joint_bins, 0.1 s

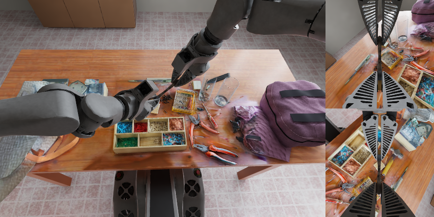R joints 24 -33 -121 -77 28 5 57, 620 -63 222, 14 30 -94, 76 58 30, 12. L joints -5 57 106 -126 -81 35 26, 574 18 178, 59 -42 -69, -76 -58 -29, 11. Camera 188 22 742, 52 -5 -85, -4 -100 3

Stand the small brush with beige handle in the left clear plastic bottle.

128 128 128 128 128 128 128 0 128 128 128 128 128 128 128 60
